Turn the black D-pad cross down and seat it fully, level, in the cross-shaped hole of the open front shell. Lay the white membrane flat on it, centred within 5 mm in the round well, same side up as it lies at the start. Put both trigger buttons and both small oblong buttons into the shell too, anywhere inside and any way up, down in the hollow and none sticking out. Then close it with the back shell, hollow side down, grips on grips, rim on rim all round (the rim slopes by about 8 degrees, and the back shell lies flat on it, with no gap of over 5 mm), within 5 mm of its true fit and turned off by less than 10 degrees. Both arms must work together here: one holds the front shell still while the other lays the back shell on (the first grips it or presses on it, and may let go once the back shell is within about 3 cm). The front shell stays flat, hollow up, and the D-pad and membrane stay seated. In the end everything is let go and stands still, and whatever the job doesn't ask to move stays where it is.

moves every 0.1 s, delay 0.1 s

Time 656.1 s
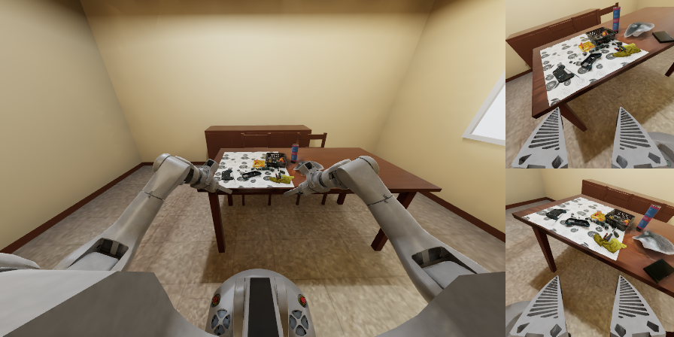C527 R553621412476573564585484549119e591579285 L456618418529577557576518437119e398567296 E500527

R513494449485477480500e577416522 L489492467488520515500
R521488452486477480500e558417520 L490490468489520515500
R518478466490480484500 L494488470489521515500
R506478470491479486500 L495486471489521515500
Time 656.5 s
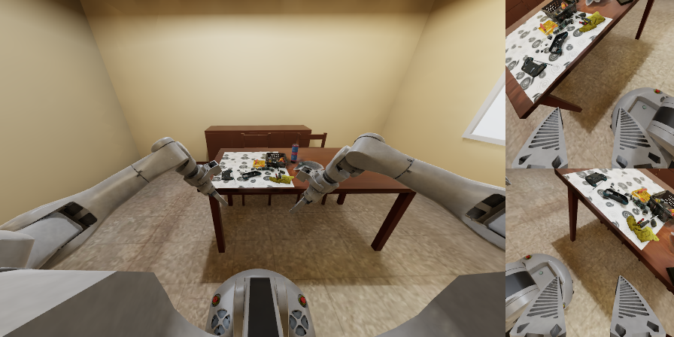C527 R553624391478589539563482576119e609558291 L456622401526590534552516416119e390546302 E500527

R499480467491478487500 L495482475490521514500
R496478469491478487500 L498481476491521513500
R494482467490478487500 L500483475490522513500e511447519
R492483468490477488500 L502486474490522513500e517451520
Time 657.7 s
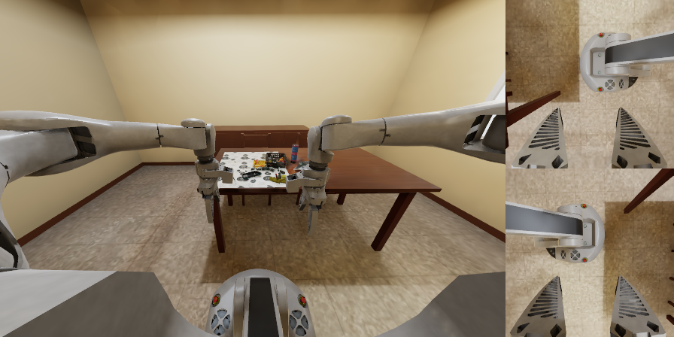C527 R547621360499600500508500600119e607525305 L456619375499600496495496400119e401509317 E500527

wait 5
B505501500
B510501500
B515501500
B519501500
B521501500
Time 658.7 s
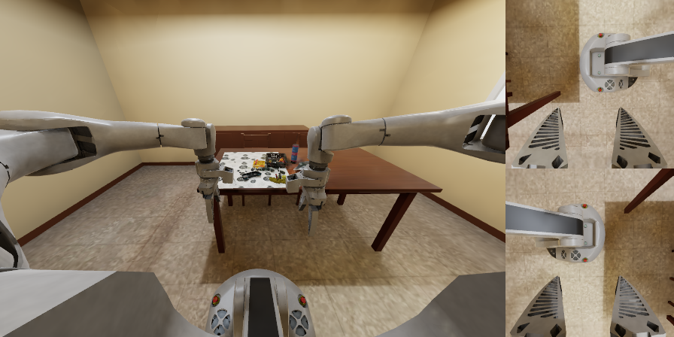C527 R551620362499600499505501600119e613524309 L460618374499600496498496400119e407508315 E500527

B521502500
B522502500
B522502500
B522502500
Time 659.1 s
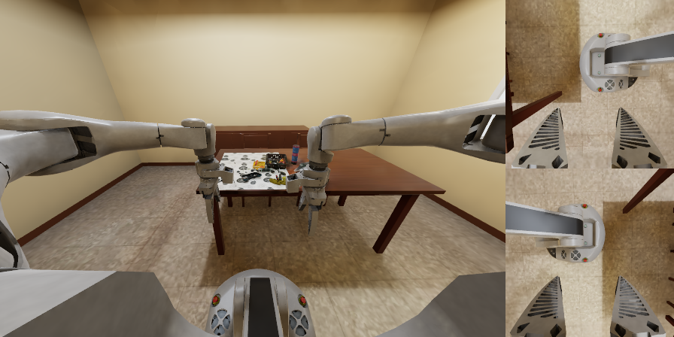C528 R547620365499600499506501600119e608524311 L456618378499600496497496400119e401508319 E500527

B522503500
B521503500
B521503500
B521503500
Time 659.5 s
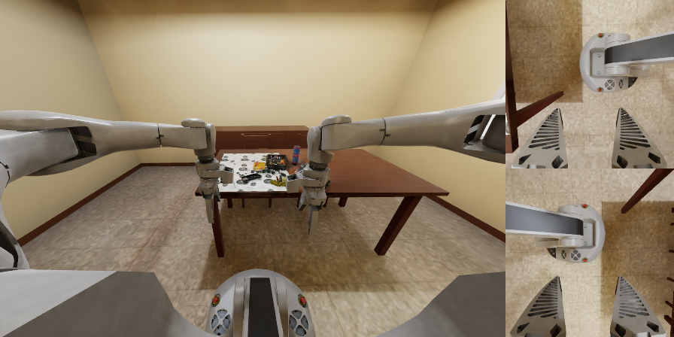C527 R550621363499600499506501600119e611525309 L459619377499600496496496400119e404509318 E500527

B521503500
B522503500
B522503500
B522503500
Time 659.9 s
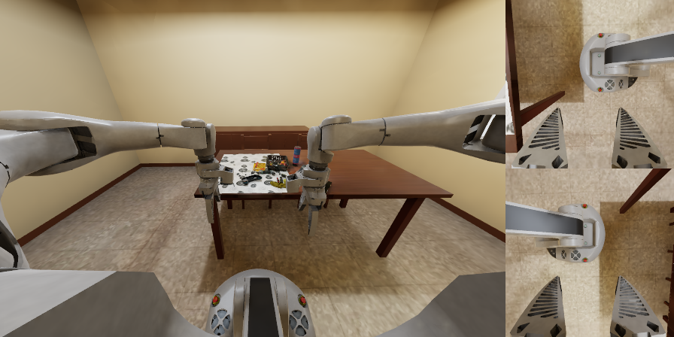C527 R550620362499600499504501600119e612524310 L459618374499600496498496400119e406508314 E500527

B522503500
B522503500
B522503500
B521502500
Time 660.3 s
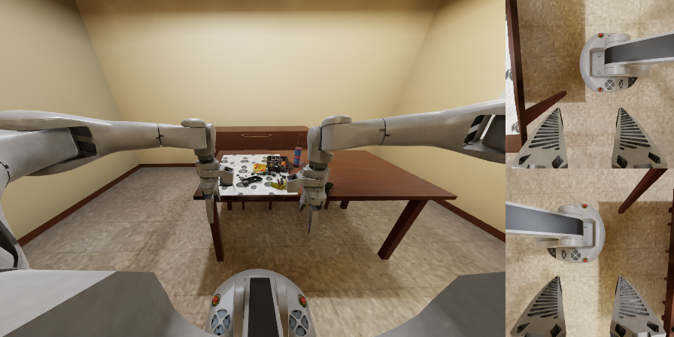C526 R550618363499600499505501600119e612523310 L459617376499600496497496400119e405506317 E500527

B521502500
B521502500
B521503500
B522503500
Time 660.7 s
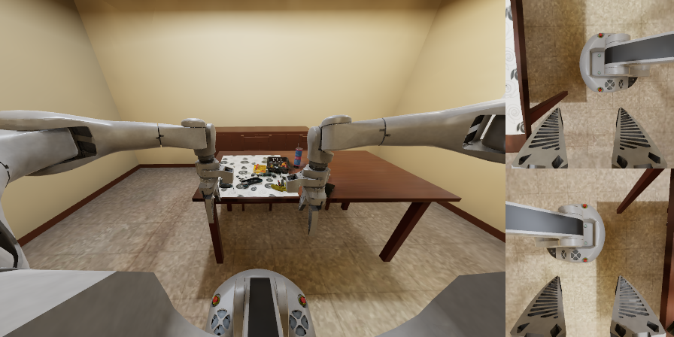C527 R551623362499600499505501600119e612527309 L460621375499600496498496400119e406511315 E500527

B522503500
B522503500
B522503500
B522503500
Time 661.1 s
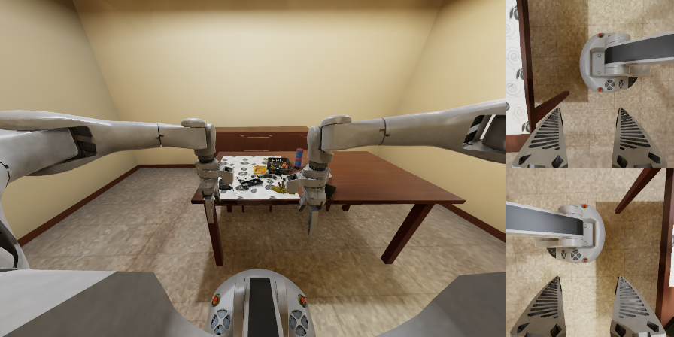C528 R550622365499600499504501600119e612526313 L459620377499600496499496400119e406510317 E500527

B522503500
B521503500
B521503500
B521503500
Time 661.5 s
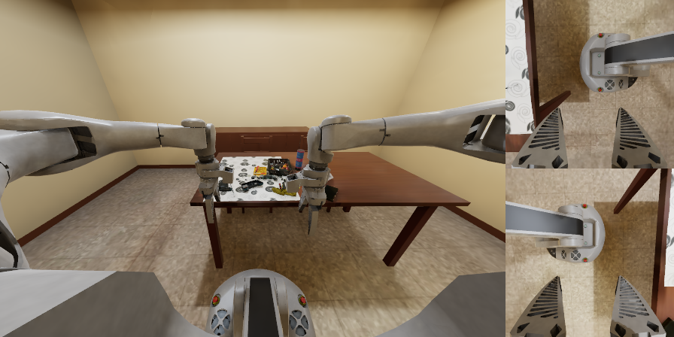C528 R545619360499600499505501600119e607523308 L454617373499600496498496400119e400507313 E500527

B521503500
B522503500
B522503500
B522502500
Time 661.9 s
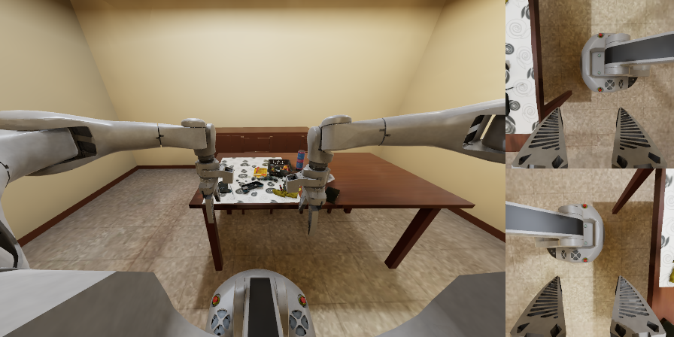C527 R549621364499600499504501600119e611525312 L458619377499600496498496400119e404508317 E500527

B522502500
B522502500
B522503500
B521503500
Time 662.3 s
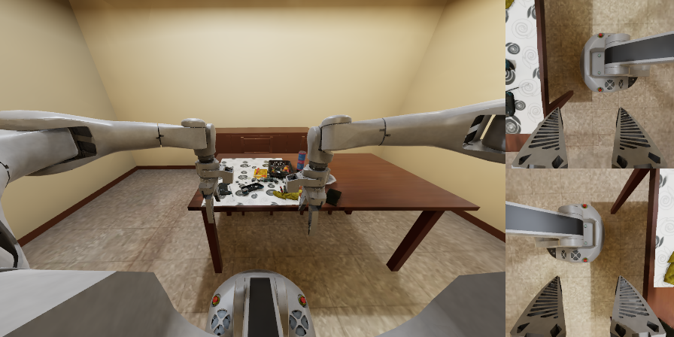C527 R551622363499600499505501600119e613526309 L460620376499600496497496400119e406510316 E500527

B521503500
B521503500
B521503500
B522503500
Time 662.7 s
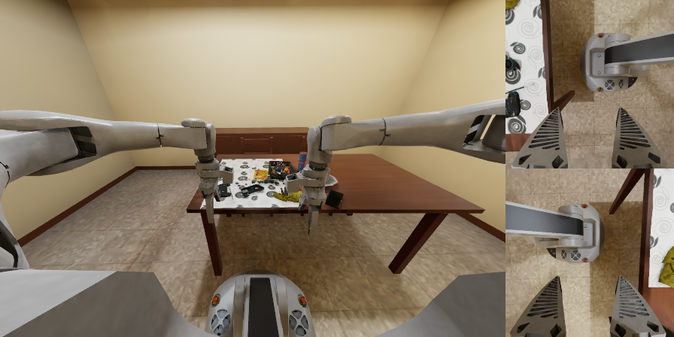C527 R548618362499600499505501600119e610523310 L457617375499600496498496400119e403506315 E500527

B522503500
B522503500
B522503500
B522503500
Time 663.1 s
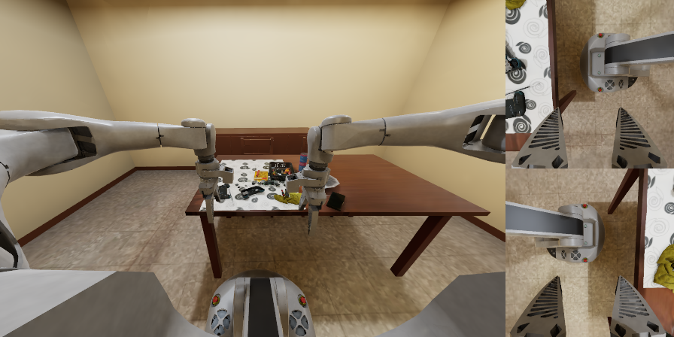C527 R549622362499600499506501600119e610526309 L458620376499600496496496400119e403510317 E500527

B522503500
B521503500
B521503500
B521502500
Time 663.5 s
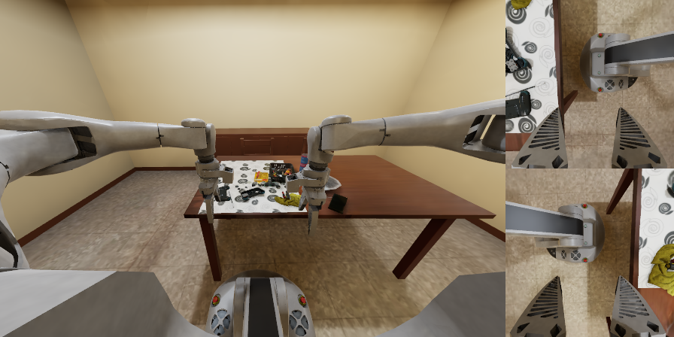C527 R551620360499600499505501600119e613525307 L460619373499600496498496400119e406508313 E500527

B521502500
B522502500
B522503500
B522503500
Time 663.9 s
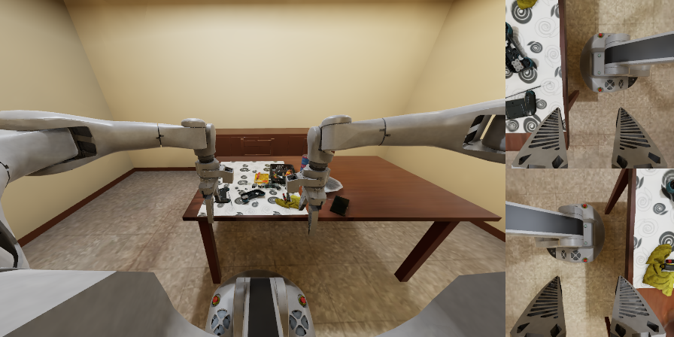C527 R552624360499600499504501600119e614528307 L461622372499600496498496400119e407512312 E500527

B522503500
B522503500
B522503500
B521503500
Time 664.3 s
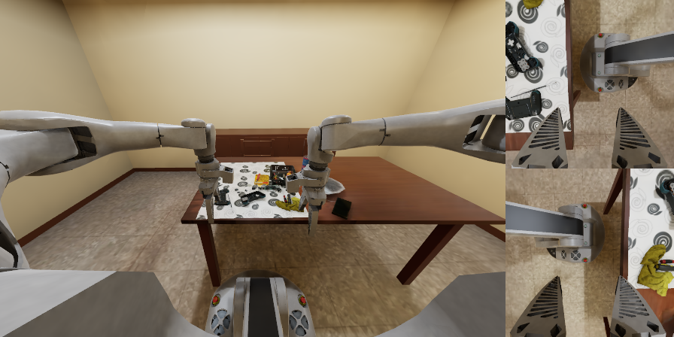C527 R551619363499600499505501600119e613524310 L460617376499600496498496400119e406507316 E500527

B521503500
B521503500
B521503500
B522503500
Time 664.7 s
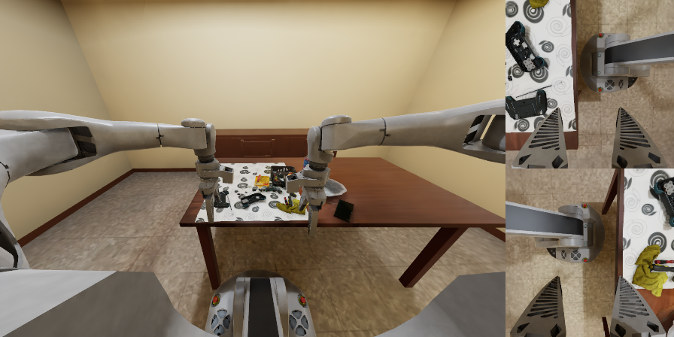C527 R546621363499600499504501600119e608525311 L455619376499600496498496400119e401508316 E500527

B522503500
B522503500
B522503500
B522503500
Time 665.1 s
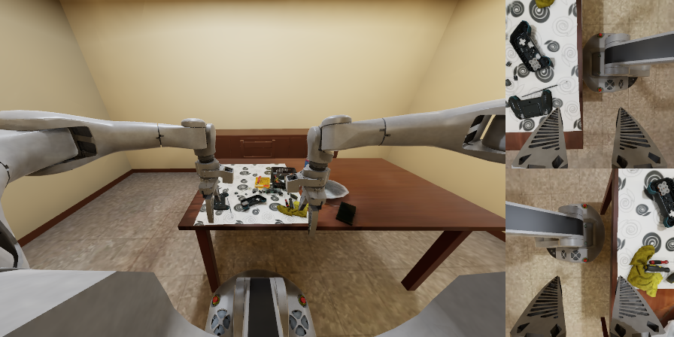C527 R550620362499600499504501600119e612524310 L459618375499600496498496400119e406508315 E500527

B522502500
B521502500
B521502500
B521503500
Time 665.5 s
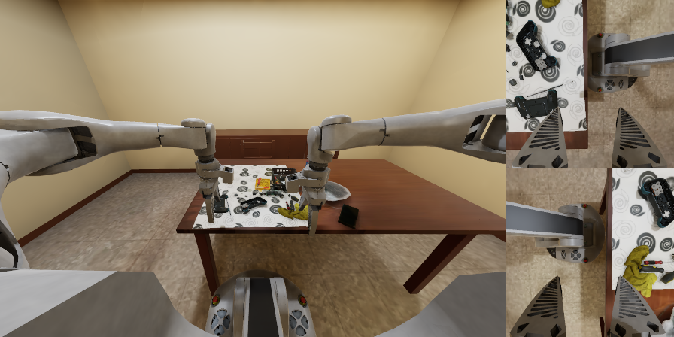C527 R551621361499600499505501600119e612525309 L460619374499600496498496400119e406509315 E500527

B521503500
B522503500
B522503500
B522503500
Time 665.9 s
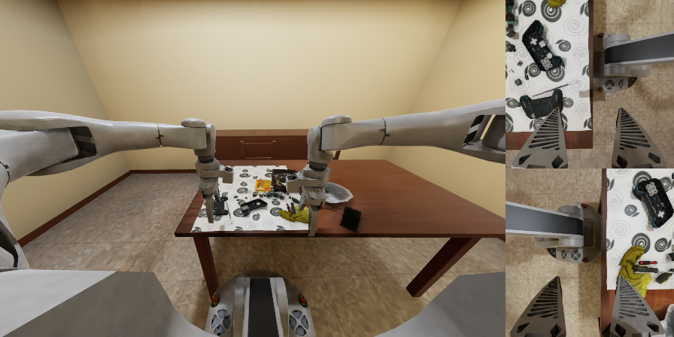C527 R552621363499600499505501600119e613525310 L461619376499600496497496400119e407509317 E500527

B522503500
B522503500
B522503500
B521503500
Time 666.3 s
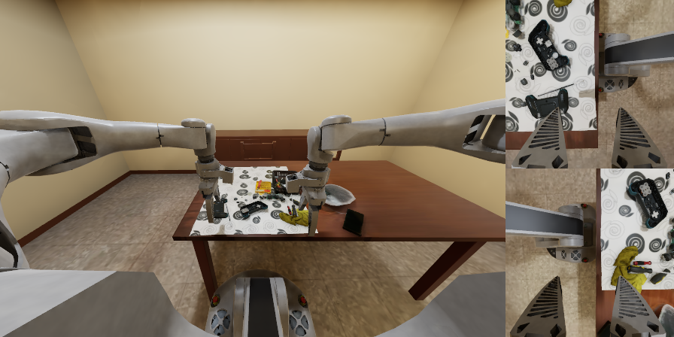C527 R550616364499600499505501600119e611521311 L459614377499600496498496400119e405504317 E500527

B521503500
B521503500
B521503500
B522502500
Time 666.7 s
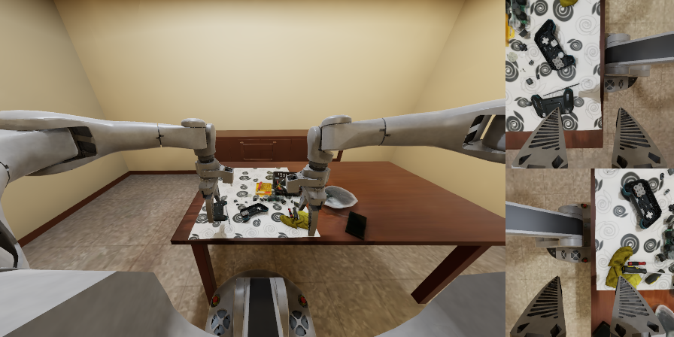C528 R549618363499600499505501600119e611523310 L459616376499600496497496400119e404506316 E500527

B522502500
B522502500
B522503500
B522503500
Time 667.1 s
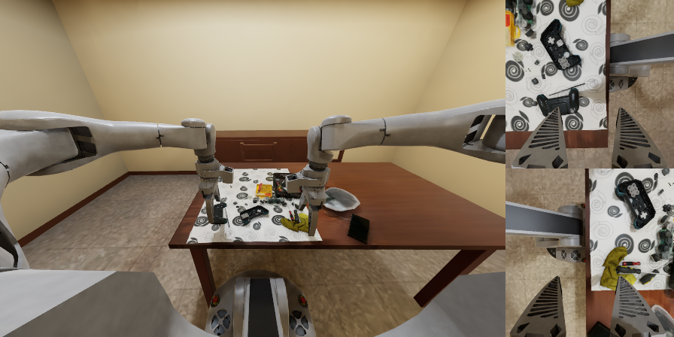C527 R552622362499600499505501600119e613527309 L461621375499600496498496400119e407510316 E500527

B522503500
B521503500
B521503500
B521503500
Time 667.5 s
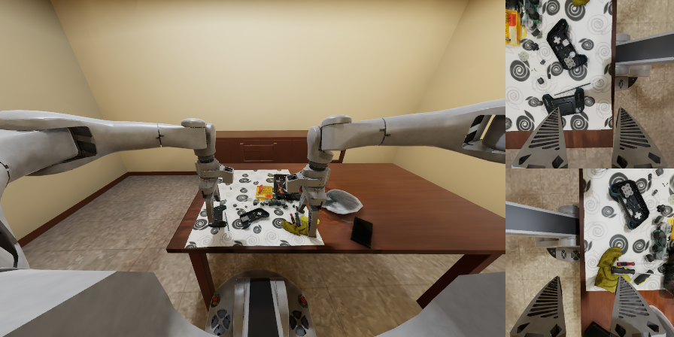C527 R548622364499600499504501600119e610526312 L457620376499600496498496400119e404510316 E500527

B521503500
B522503500
B522503500
B522503500
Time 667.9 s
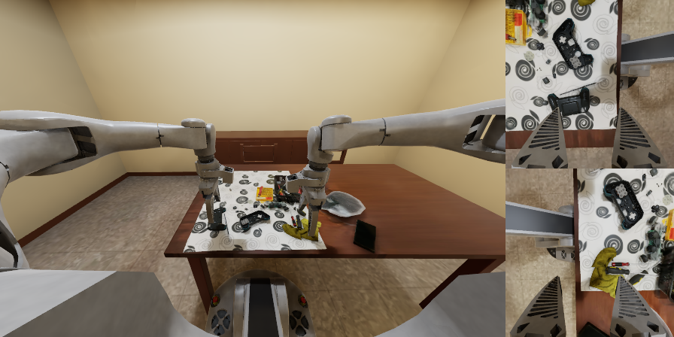C527 R552620361499600499504501600119e614524309 L461618373499600496499496400119e407508313 E500527

B522503500
B522503500
B522502500
B521502500
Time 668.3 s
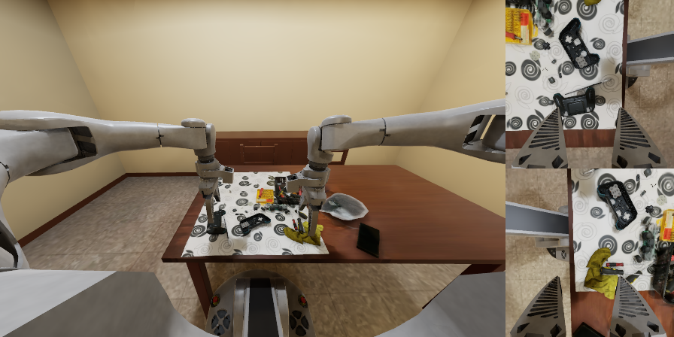C527 R551620361499600499505501600119e612524308 L460618373499600496498496400119e406508314 E500527

B521502500
B521503500
B521503500
B522503500
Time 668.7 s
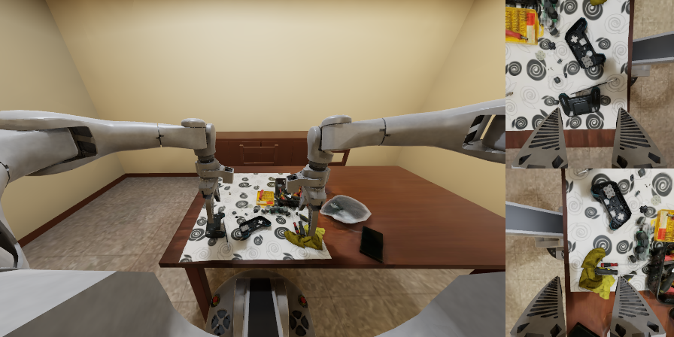C528 R553624365499600499504501600119e615529312 L462623377499600496498496400119e409512317 E500527

B522503500
B522503500
B522503500
B522503500
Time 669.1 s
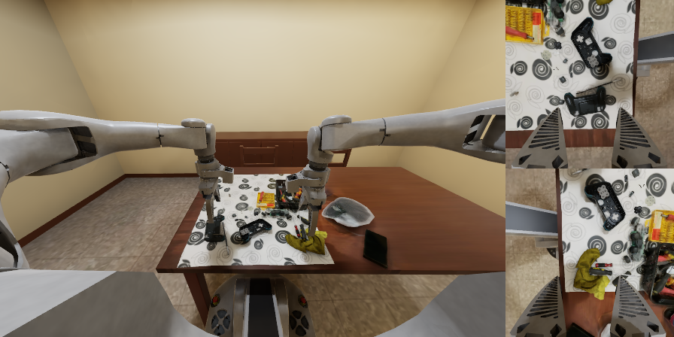C527 R548622363499600499504501600119e610526311 L457620375499600496498496400119e403510316 E500527

B522503500
B521503500
B521503500
B521503500
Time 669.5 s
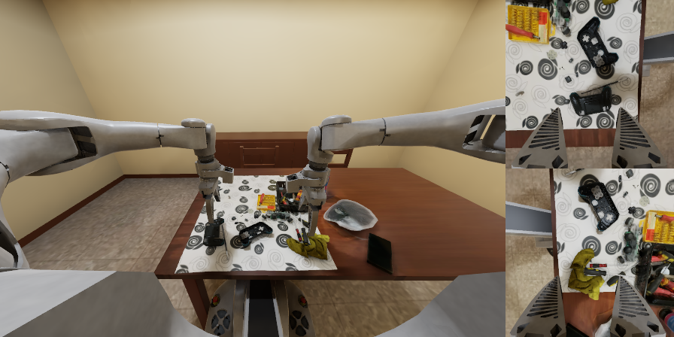C527 R551620362499600499505501600119e612524309 L460618375499600496497496400119e406508316 E500527

B521502500
B522502500
B522502500
B522503500
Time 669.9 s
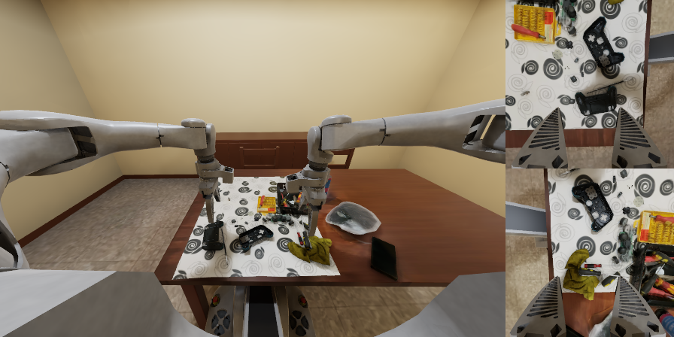C527 R551620362499600499505501600119e613525309 L461619374499600496498496400119e407508315 E500527

B522503500
B522503500
B522503500
B522503500
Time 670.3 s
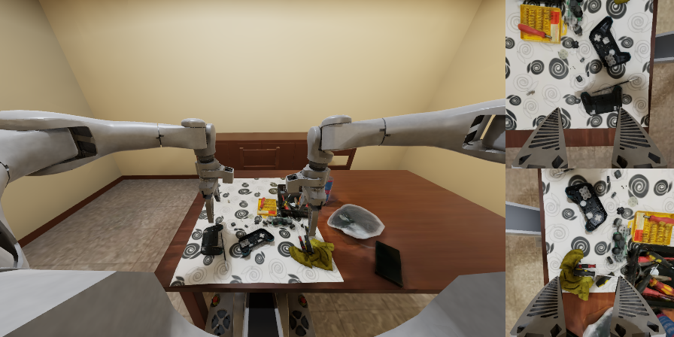C527 R550619361499600499506501600119e611524308 L459618375499600496497496400119e404507316 E500527

B521503500
B521503500
B521503500
B521503500
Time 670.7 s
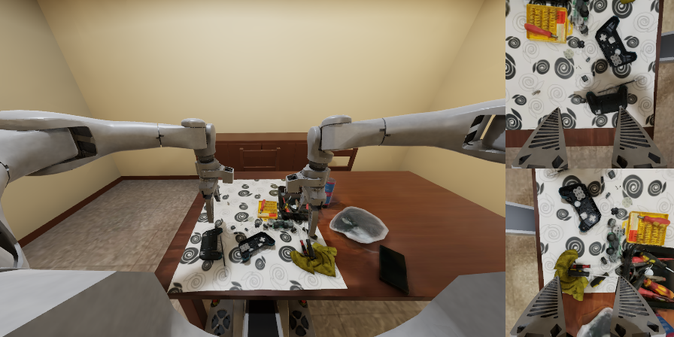C527 R551620363499600499504501600119e614524311 L460618374499600496499496400119e407508314 E500527

B522503500
B517502500
B512502500
B507502500
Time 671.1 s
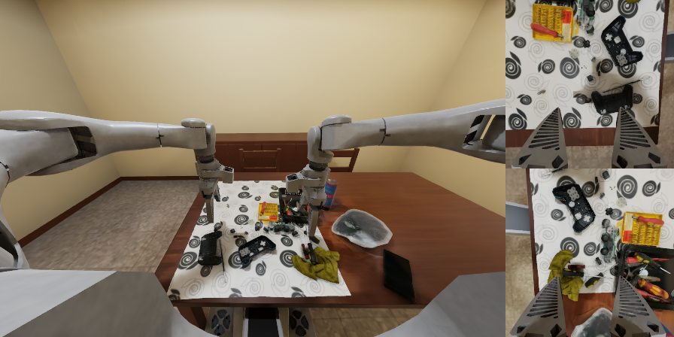C527 R549620361499600499504501600119e611524308 L458618373499600496498496400119e404508313 E500527

hold
hold
hold
hold
E500620
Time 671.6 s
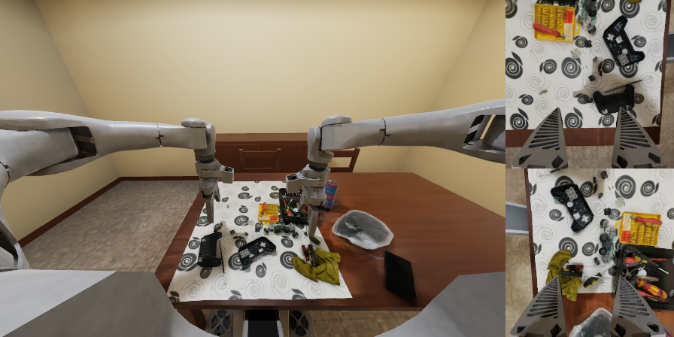C527 R549620360499600499504501600119e611524307 L458618372499600496498496400119e404508312 E500536

E500620
E500581
E500523
hold
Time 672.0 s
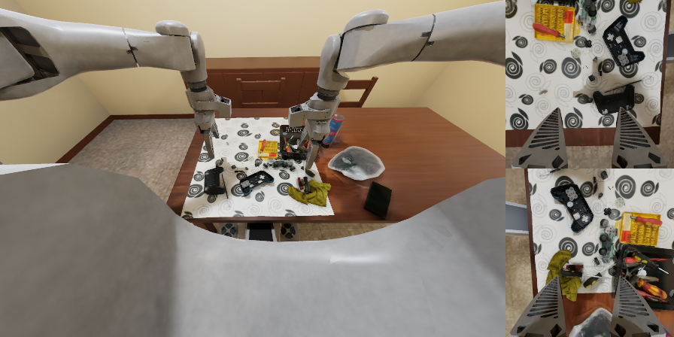C550 R551614362499600499504501600119e612518309 L460612374499600496498496400119e406502314 E500550

hold
L509504500500504500460
L519508500500509500460
L539516501501519500460
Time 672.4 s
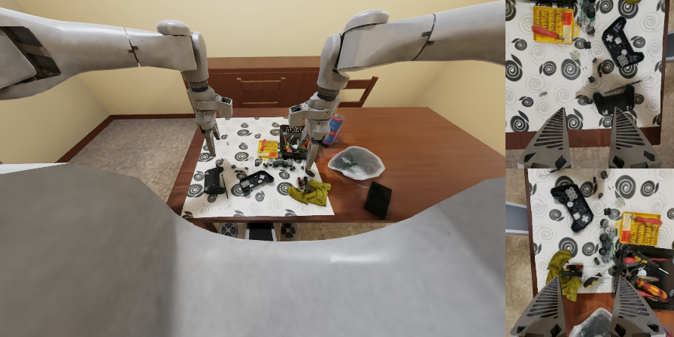C550 R550614362499600499504501600119e612518309 L465613374499600496489496401071e411502317 E500551

L553522502501526500461e534498521
L561527500500528500470e543497523
L563521504501527500493
L563524502500526500500
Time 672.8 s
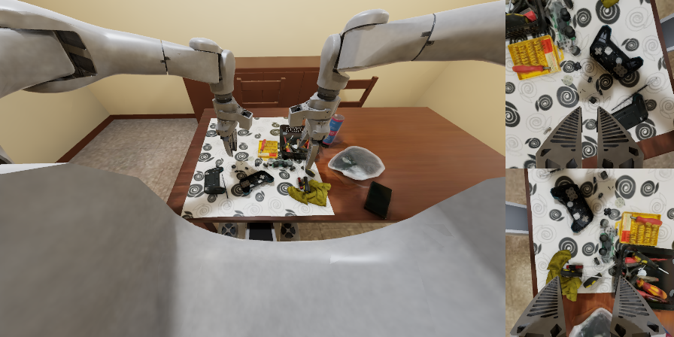C550 R551614362499600499504501600119e612518309 L488623373497600497454496411035e425504324 E500551

L561530500500524500500
L550531499500519500500e549508512
L540531498500515500500e545505508
L525518502500509500500
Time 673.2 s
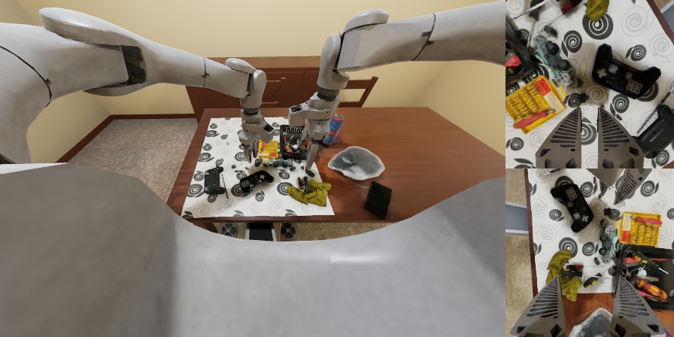C550 R551614362499600499504501600119e612518309 L505635373496600498434496425035e439507328 E500551

L512512500500504500500
L502508498
L500504499
Le502496500
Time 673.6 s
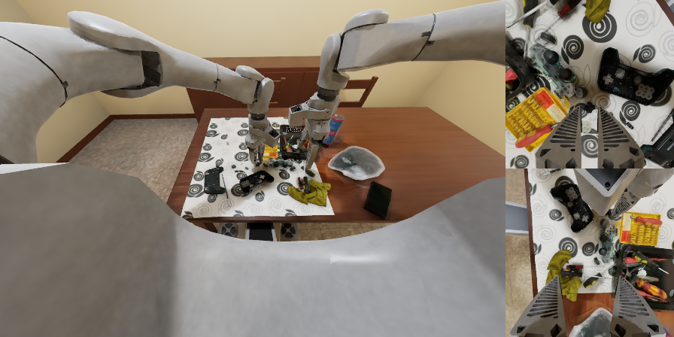C550 R551614362499600499504501600119e612518309 L506637372496600498433496426035e444508329 E500551

hold
L502499501
L502499500
hold
